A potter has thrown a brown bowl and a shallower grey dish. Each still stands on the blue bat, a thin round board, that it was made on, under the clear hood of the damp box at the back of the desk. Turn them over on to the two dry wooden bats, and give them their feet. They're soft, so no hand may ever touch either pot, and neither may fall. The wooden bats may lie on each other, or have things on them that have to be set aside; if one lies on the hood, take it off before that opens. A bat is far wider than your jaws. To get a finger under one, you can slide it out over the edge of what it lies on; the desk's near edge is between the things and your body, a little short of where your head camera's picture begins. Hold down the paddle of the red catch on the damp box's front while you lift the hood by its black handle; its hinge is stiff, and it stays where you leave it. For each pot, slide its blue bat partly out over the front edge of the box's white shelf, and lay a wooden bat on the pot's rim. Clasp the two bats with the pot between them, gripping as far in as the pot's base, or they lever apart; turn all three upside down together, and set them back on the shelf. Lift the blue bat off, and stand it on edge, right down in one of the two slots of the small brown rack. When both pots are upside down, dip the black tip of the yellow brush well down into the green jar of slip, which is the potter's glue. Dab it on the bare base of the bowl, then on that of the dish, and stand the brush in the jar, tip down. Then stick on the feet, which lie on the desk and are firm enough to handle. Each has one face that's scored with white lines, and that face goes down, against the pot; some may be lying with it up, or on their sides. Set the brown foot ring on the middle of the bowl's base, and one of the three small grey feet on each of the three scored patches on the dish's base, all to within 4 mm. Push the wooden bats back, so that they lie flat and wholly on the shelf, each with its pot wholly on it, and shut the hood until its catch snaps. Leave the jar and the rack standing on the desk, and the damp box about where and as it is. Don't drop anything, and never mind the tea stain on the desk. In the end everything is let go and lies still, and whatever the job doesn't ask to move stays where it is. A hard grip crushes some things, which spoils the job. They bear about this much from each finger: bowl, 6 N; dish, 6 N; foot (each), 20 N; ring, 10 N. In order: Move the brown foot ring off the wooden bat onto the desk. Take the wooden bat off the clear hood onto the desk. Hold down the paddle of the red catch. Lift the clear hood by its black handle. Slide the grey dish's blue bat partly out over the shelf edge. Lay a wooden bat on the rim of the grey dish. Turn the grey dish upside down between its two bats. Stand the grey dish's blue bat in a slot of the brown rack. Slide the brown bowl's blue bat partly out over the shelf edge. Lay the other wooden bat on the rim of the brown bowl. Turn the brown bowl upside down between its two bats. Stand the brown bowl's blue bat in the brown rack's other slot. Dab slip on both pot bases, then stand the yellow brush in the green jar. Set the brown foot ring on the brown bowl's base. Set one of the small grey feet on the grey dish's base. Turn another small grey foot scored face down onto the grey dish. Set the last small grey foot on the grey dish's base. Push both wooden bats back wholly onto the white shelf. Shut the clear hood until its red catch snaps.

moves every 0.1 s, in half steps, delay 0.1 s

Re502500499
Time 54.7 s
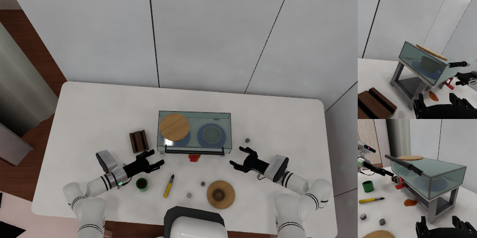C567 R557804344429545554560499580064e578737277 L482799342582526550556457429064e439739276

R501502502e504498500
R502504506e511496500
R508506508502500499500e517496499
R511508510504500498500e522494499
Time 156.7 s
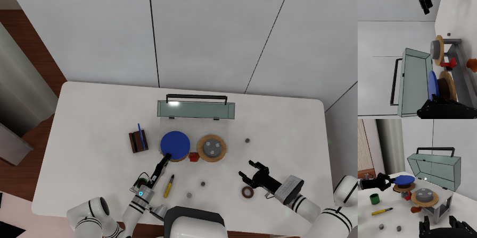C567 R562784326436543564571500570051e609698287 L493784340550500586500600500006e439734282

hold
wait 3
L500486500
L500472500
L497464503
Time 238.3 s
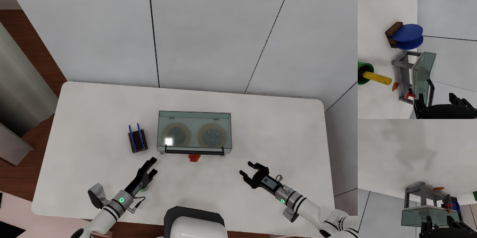C567 R561784326436542564429500430040e622697267 L481771326558530576501407536063e407725221

hold
hold
hold
hold
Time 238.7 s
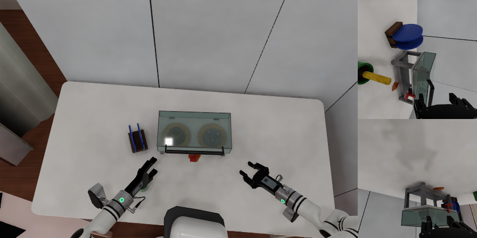C567 R561784326436542564429500430040e622697267 L481771326558530576501407536063e408725221

hold
hold
hold
hold
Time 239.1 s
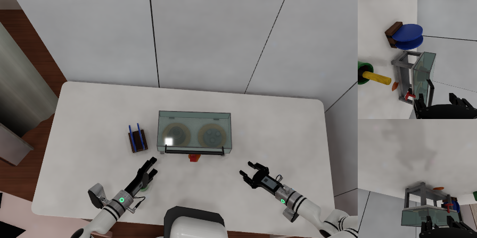C567 R561784326436542564429500430040e622697267 L481771326558530576501407536063e408725221

done
